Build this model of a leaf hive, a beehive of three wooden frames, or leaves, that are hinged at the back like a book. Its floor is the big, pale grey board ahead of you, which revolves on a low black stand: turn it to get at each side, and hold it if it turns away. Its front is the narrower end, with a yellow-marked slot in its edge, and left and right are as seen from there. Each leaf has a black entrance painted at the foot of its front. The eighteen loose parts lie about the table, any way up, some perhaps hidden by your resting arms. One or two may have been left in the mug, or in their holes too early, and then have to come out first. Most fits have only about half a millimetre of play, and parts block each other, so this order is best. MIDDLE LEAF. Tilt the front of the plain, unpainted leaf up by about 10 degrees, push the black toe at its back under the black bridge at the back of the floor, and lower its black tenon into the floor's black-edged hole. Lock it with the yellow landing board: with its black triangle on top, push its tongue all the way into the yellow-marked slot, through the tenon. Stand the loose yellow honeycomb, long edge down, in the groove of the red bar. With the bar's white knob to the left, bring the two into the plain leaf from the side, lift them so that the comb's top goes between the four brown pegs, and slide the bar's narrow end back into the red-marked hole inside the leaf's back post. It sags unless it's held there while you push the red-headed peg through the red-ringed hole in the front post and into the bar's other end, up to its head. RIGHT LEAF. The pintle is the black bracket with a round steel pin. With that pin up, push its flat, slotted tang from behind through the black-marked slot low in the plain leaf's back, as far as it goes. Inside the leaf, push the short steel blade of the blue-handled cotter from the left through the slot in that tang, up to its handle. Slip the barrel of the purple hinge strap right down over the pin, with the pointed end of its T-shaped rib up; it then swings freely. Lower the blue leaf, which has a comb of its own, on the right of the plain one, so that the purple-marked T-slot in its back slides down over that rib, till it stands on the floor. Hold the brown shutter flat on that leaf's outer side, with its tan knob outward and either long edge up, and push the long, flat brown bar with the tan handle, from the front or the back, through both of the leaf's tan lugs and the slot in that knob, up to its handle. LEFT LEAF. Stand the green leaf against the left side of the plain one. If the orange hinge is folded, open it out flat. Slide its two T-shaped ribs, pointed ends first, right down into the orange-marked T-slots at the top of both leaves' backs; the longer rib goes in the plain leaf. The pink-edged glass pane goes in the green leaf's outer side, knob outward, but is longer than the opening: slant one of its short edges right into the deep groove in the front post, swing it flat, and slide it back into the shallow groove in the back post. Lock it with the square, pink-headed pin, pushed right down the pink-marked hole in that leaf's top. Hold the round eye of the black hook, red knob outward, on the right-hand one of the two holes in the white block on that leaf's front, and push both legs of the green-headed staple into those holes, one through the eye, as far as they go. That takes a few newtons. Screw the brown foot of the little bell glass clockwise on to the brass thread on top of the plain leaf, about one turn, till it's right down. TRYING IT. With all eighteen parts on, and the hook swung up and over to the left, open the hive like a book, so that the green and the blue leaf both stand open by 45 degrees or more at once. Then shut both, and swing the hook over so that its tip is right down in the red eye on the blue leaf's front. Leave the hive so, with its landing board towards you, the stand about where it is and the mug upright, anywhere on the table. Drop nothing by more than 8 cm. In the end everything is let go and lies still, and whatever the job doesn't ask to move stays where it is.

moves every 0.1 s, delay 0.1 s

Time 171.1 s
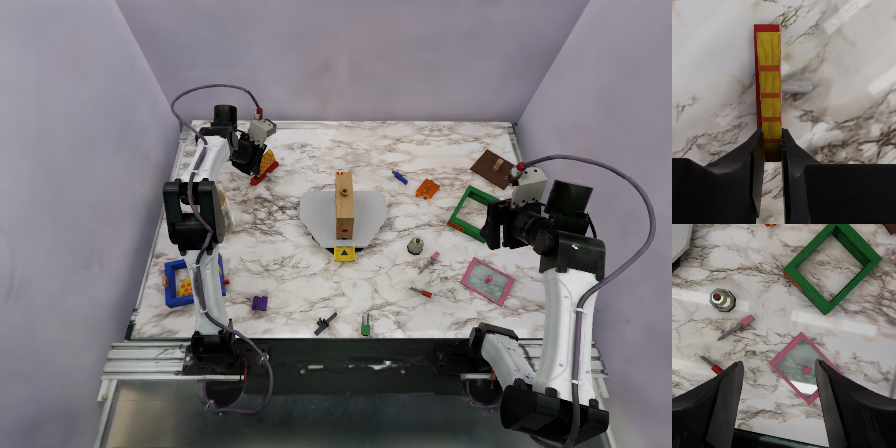C560 R590680353483567572597499524059 L442727424535582545579500439011

L501495502
L501495501
L501495500
L501496499
